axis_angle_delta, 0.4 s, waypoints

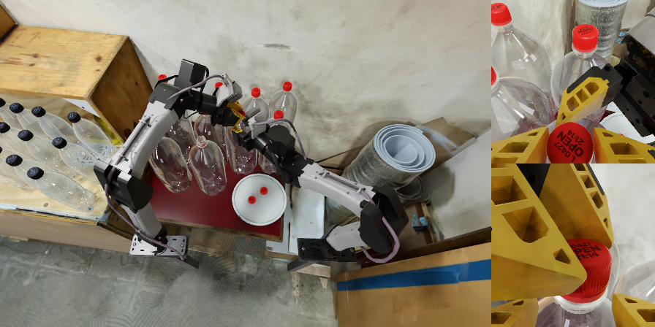R 341 14 309, 76 64 -9, 65 -76 7, 49. L 350 21 350, 15 -86 -48, -99 -17 0, 29. Camera -145 -4 913, 49 0 -87, 2 -100 1

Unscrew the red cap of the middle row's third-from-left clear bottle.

right position: -0.2 0.1 -0.4; rotation: -0.57 0.52 0.64 1.8; gripper: 4.8
left position: -0.7 0.2 0.0; rotation: 0.11 0.12 0.99 12.6; gripper: 2.5
